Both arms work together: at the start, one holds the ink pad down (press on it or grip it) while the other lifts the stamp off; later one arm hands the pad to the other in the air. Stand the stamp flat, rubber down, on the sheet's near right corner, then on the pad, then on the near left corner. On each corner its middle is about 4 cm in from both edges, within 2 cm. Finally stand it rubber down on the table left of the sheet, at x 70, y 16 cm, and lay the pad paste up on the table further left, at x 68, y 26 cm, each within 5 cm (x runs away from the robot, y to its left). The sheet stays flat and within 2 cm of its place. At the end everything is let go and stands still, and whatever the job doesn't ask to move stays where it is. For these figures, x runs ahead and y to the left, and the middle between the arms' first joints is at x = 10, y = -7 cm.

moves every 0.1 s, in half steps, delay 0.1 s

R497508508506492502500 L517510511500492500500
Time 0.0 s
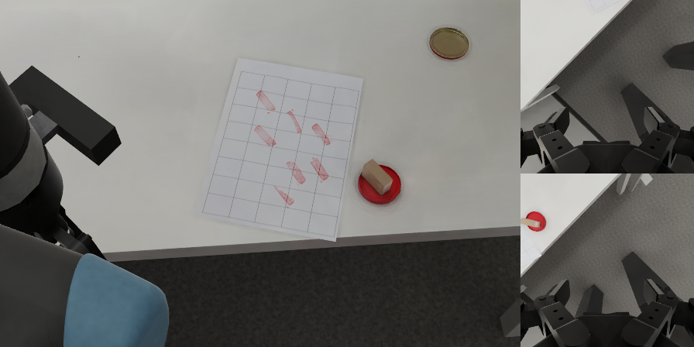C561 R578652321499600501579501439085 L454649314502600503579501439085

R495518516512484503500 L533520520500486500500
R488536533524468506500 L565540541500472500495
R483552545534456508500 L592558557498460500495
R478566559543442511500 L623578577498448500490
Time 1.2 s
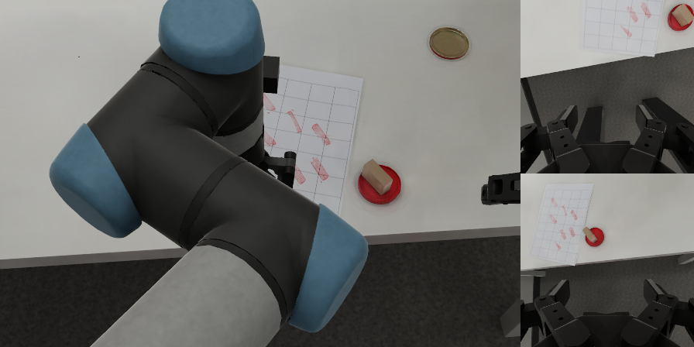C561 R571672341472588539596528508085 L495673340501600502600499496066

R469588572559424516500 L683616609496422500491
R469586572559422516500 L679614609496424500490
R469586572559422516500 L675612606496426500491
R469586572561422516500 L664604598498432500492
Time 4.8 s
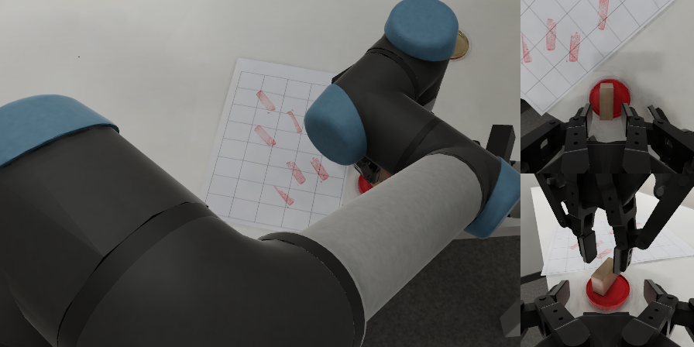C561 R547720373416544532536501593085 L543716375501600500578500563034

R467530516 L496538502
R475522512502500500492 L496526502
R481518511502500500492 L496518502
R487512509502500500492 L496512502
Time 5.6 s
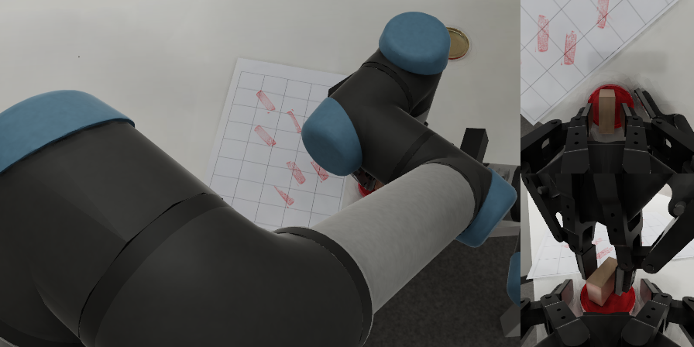C561 R541725375416544533536500593077 L542721375500600500578500563032

R500500504500500500473
R500500504500500500484 L500498500500500500486
R500500502500500500492 L500498500500500500488
R500500502500500500492 L502498500500500500488
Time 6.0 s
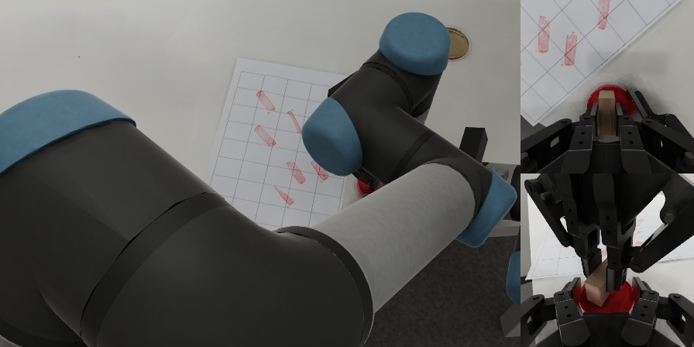C561 R541725376416544533536500593059 L542722375500600500577500563017

R502500500500500500492 L502498500500500500488
hold
L502484500
L502468500
L488440493
L475414488
L434420469
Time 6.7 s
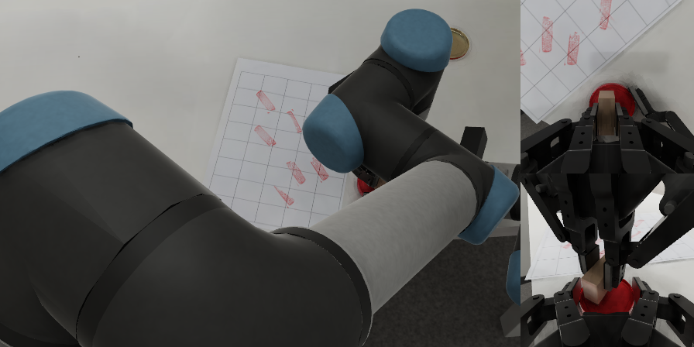C561 R541725376416543532536500593059 L542719375499600499577501563017

L395436453
L374468441
L362492436
L387524448
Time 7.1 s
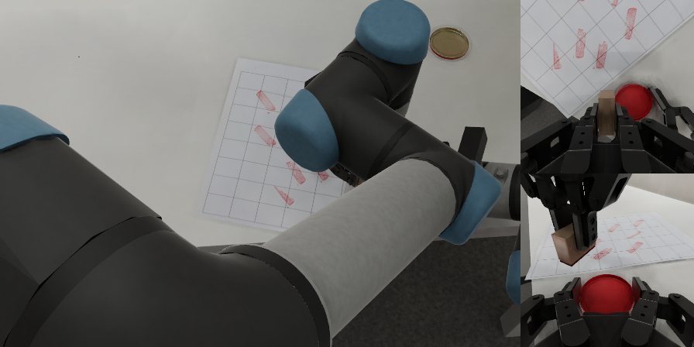C561 R541725376416543532536500593059 L532712370499600499578501563017

L415550460
L446560476
L469562488
L482550495
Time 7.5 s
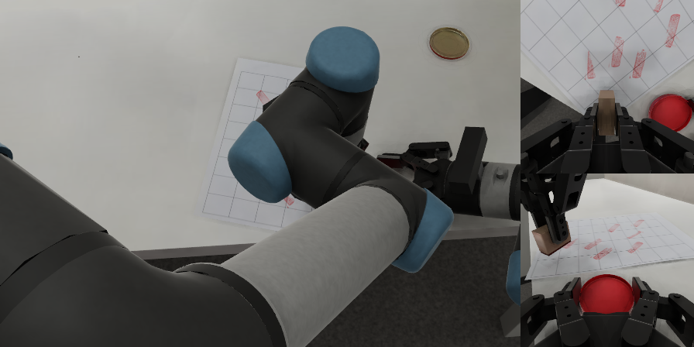C561 R541725376416543532536500593059 L520717364499600499578501563017

L490542497
L494532500
L496524500
L496516500
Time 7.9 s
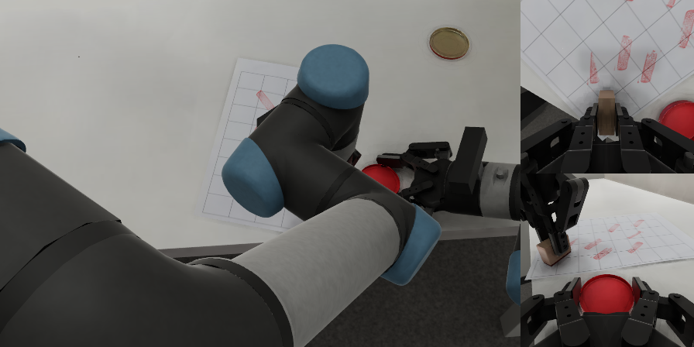C561 R541725376416543532536500593059 L519722364500600500578500563017

L496510500
L496506500
L496506500
L496504500
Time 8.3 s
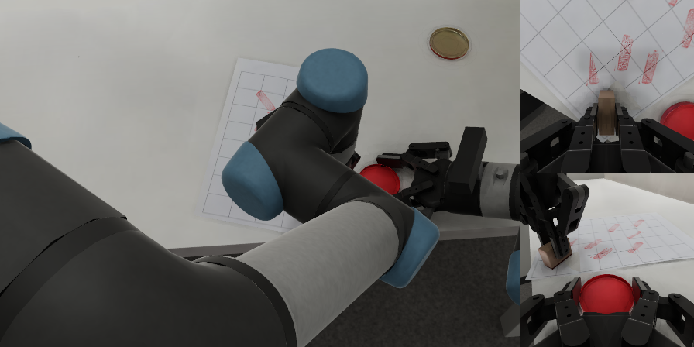C561 R541725376416543532536500593059 L519724364500600500578500563017

L496504500
L496504500
L496504500
L496504500
L496504500
L496488500
L498474500
L512444507
L527418514
L568416535
L603424549
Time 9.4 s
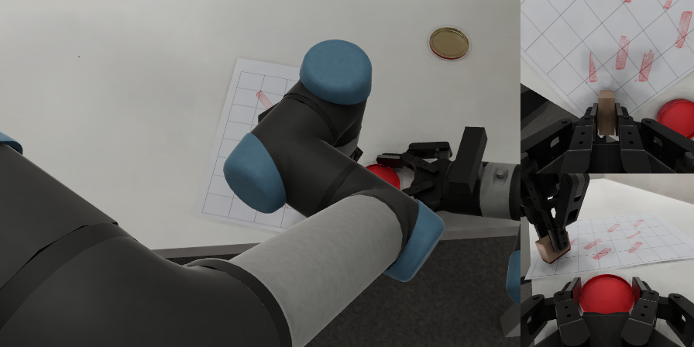C561 R541725376416543532536500593059 L520719364499600499578501563017

L626446559
L638468564
L617504552
L593534543
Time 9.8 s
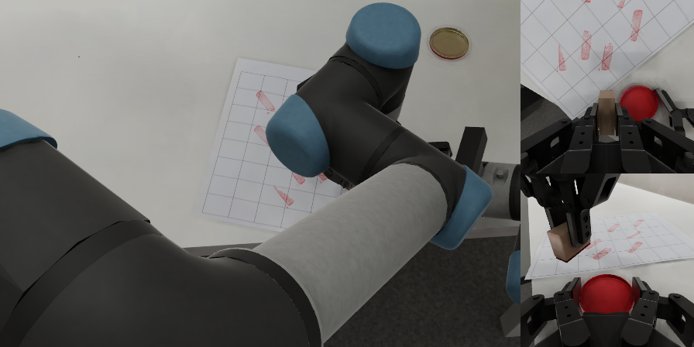C561 R541725376416543532536500593059 L533712371500600500577501563017

L560550526
L535558516
L519550509
L510540505
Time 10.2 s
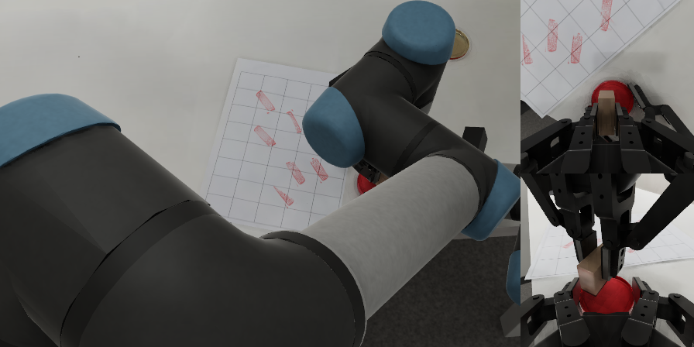C561 R541725376416543532536500593059 L542717375500600500577501563017

L506530504
L504522502
L502516500
L502510500
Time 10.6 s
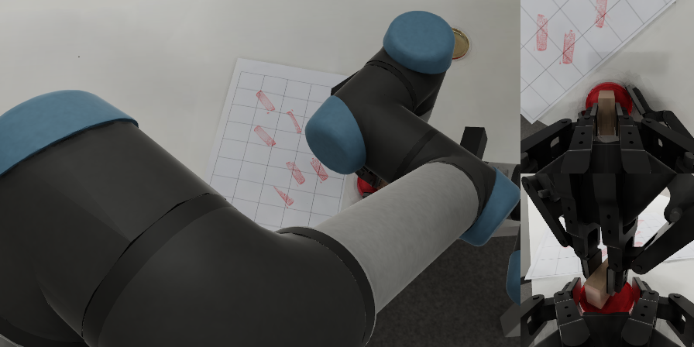C561 R541725376416543532536500593059 L543721375500600500577500563017

L502506500
L500506498
L500506498
L500506498
L500506498
L498506498
L498506498
L498506498
L498488498
L498472498
L478444496
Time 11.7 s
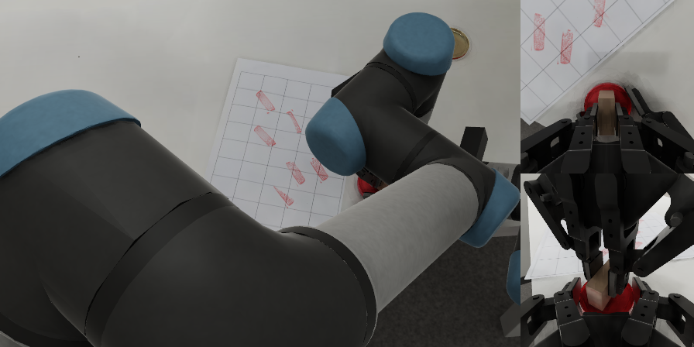C561 R541725376416543533536500593059 L543722375500600500577500563017

L460418495
R500500500500500500522 L412424492
R500500500500500500522 L370440489
R506486496498500494524 L335460484
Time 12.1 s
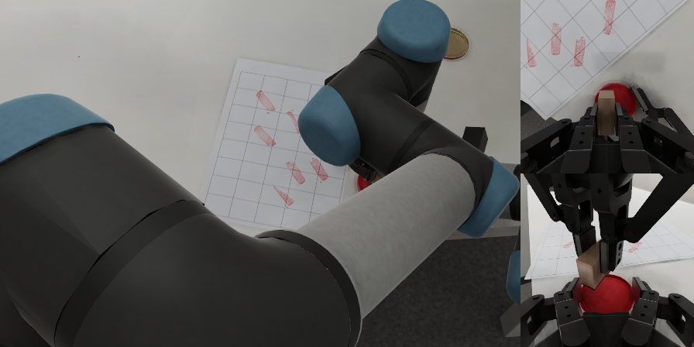C561 R541725376416543533536500593059 L538715375499600499578501563017

R512472495495500488524 L313476483
R514468495486506471518 L301484482
R514468495477510456500 L297488482
R510478497468516442500 L301494482
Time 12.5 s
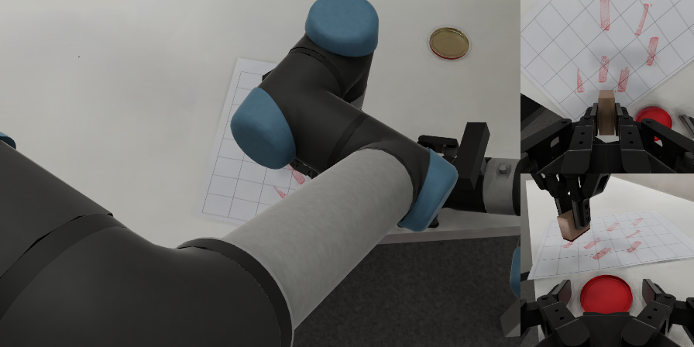C561 R543723376419549532537501593082 L518712373499600499578501563017

R504488496461522431500 L309500483
R502496498457526425500 L343522485
R500498500455528421500 L375542487
R500498502454530419500 L416556492
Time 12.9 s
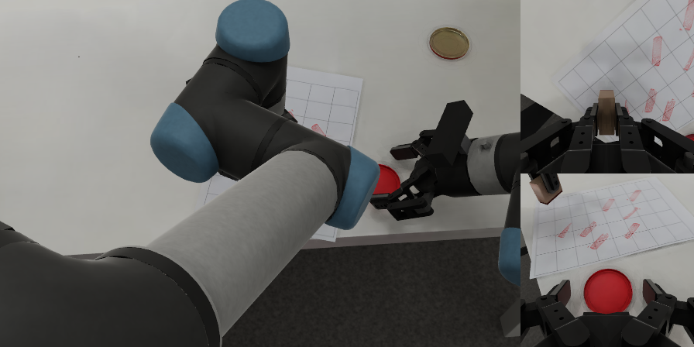C561 R543723375437573527544505590083 L495713371499600499578501563017

R500496502454530419500 L448562494
R500496502457528423500 L472556498
R500494502459524427500 L484546499
R498492502466520436500 L492536499
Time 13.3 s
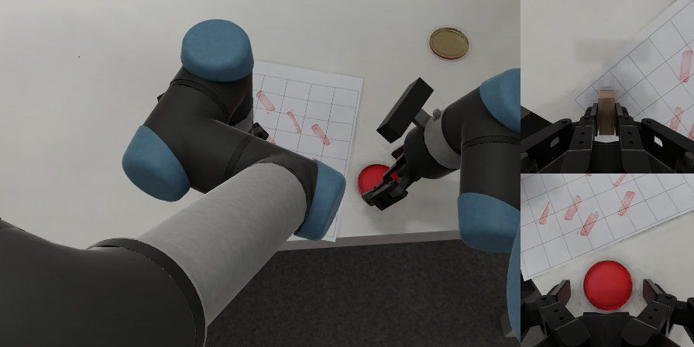C561 R544724375468593516556506582083 L488720370500600500578500563017

R498492502470518444500 L494528500
R496494502477514456500 L496518500
R496496502482512467500 L496512500
R496498502488508477500 L496508500
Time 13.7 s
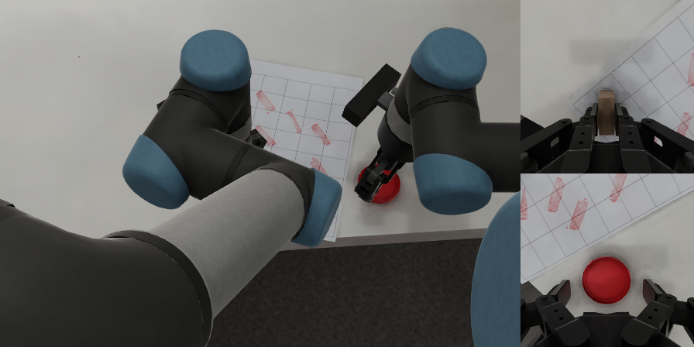C561 R544723375492600504564502577083 L487723370500600500578500563017

R496500500493504487500 L496506500
R496500500496502494500 L496506498
R496500500 L496504498
R496500500 L496504498
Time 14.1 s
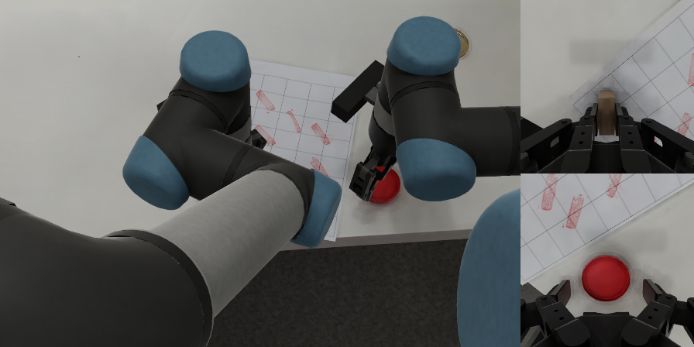C561 R544723375500600500566500575083 L487723370500600500578500563017

R496500500 L496504498
L496504498
L496504498
L496504498
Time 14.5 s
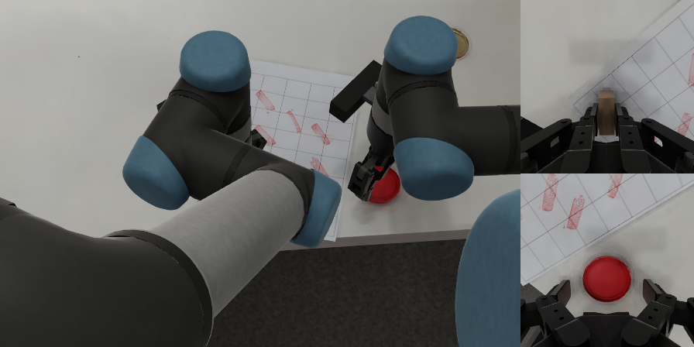C561 R543723375500600500566500575083 L487724370500600500578500563017

L496504498
L496504498
R502512500 L494490498
R502522500 L494474500
R502526500500500500495 L465458508
R502528498500500500495 L438446520
R502526498500500500493 L397452535
R502522498 L364462549
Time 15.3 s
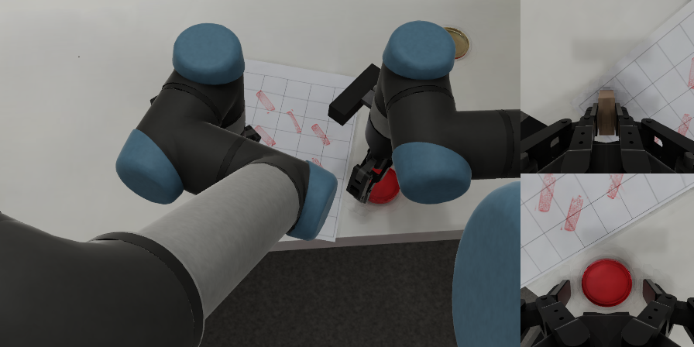C561 R543725375500600501566500576081 L484720370500600499578501563017

R502516498 L348474554
R502512498 L342482555
R502508498498500500473 L354496550
R502506496498500500474 L369506545
